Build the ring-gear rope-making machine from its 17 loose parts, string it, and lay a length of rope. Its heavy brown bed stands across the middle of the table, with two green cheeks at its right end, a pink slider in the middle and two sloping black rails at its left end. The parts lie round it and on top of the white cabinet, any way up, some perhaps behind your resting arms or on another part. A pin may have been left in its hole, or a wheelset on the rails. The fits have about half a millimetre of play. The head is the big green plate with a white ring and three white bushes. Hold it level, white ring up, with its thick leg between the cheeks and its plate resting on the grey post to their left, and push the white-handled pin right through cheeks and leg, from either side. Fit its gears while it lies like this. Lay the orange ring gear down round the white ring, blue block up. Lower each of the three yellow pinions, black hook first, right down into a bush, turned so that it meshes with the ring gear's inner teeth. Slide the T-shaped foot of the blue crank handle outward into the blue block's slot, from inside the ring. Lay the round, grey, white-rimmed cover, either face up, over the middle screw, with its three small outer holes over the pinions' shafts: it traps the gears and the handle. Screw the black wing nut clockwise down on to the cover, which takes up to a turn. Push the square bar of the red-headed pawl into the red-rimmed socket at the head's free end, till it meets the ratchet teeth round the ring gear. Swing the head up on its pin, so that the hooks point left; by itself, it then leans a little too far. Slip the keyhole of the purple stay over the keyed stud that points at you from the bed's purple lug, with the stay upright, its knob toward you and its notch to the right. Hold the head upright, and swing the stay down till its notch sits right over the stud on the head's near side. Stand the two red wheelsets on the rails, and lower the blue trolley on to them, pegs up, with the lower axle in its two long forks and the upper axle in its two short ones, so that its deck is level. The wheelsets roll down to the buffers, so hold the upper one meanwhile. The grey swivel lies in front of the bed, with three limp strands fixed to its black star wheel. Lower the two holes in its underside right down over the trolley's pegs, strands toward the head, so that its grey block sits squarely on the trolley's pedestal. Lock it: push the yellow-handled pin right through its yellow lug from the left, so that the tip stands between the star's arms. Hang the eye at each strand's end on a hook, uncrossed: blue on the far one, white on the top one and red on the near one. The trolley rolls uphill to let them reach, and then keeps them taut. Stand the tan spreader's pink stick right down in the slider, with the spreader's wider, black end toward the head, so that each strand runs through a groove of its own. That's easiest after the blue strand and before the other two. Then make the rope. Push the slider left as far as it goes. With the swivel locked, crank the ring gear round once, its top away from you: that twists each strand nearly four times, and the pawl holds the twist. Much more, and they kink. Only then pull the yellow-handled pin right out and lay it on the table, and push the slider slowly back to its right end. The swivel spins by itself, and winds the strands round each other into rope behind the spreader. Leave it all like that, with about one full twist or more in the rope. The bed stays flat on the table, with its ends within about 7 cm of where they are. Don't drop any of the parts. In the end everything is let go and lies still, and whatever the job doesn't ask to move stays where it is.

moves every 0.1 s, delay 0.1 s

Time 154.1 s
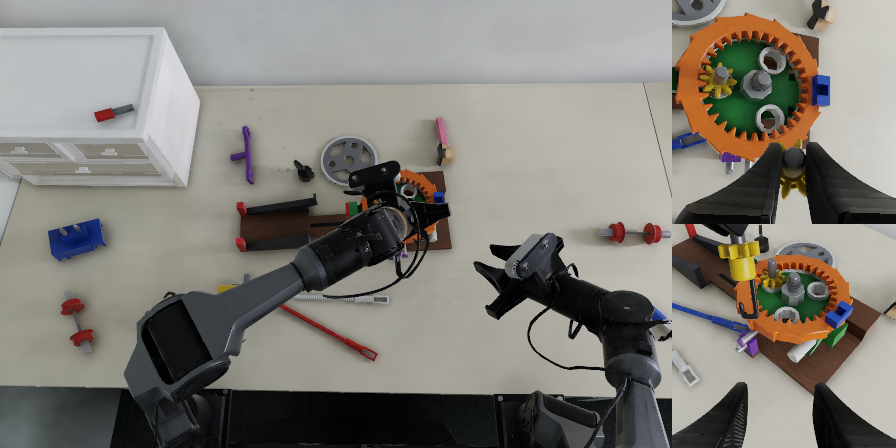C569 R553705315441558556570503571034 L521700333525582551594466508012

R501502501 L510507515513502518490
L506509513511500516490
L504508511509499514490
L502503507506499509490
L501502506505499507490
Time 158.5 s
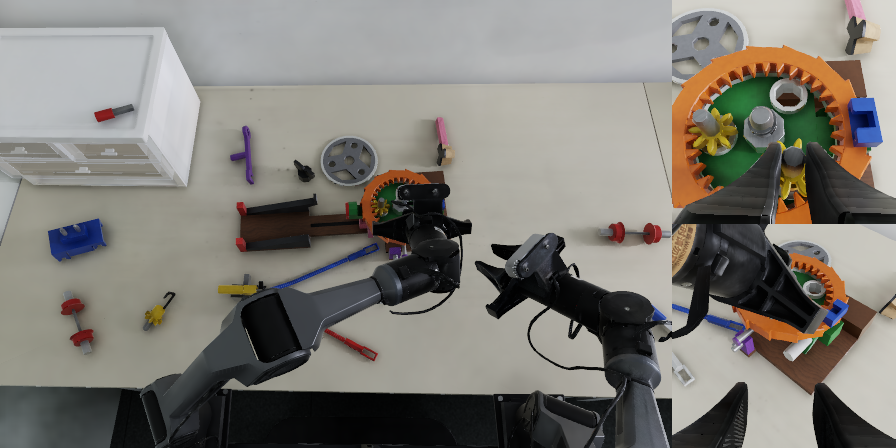C569 R553705315442558557571502571034 L527719342496573569600502504012

hold
hold
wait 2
L500502500501498500490
L501504500501496500490
L500506500501497500490
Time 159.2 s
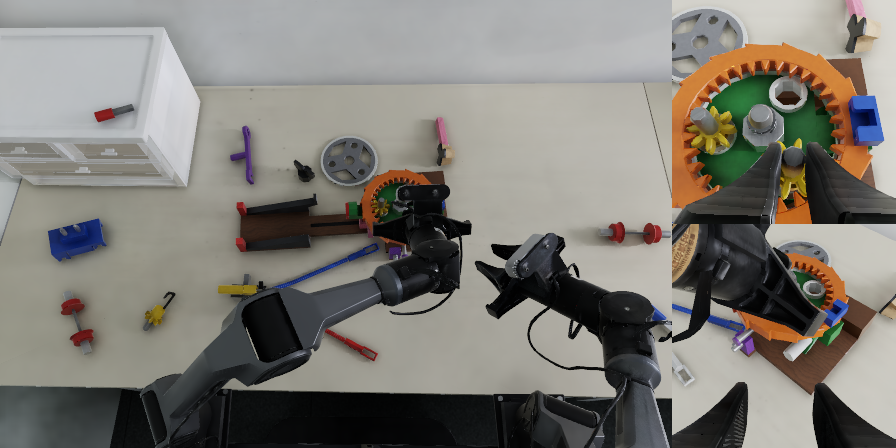C569 R553705315442558557571502571034 L527720342496573569600502504012

L500506500
L500507499
L500509500
L499510500
L499512500
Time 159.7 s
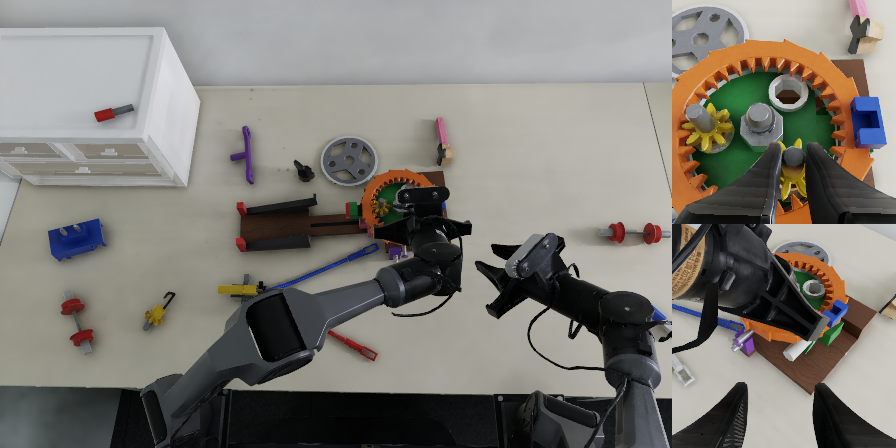C569 R553705315442558557571502571034 L527721342495572570600501506012

L500515499
L500515499
L500514499
L500514499
L500514499
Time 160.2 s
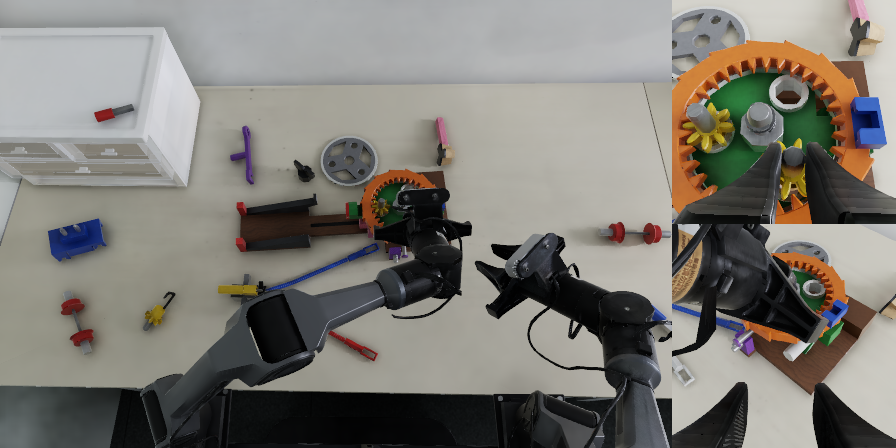C569 R553705315442558557571502571034 L527721342495571571600501507012

L500514499
L500514499
L500513499
L500513499
L500513499
L500513499
L500513499
L500514499
L500513499
L500512499
L500511499
L500510499
L500509498499500501490
L500508498
L500507498
L500507498499502502490
L500506498499505501490
L500506498499506501490
L500505499498506499490
L500497501498496499490
